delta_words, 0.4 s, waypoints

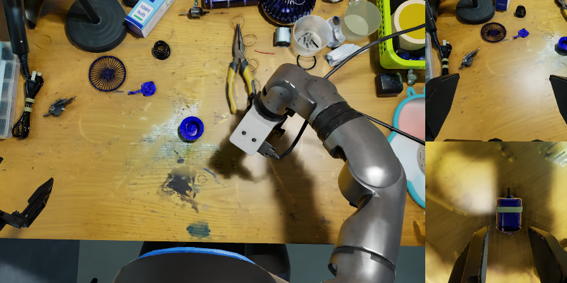R 80 695 125, -19 94 -28, -81 1 58, 34. L -280 534 34, 32 57 76, 93 -4 -36, 82. Camera 714, 0 99 15, 100 0 0

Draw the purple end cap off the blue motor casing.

R right 0 tipaway 0 close 19
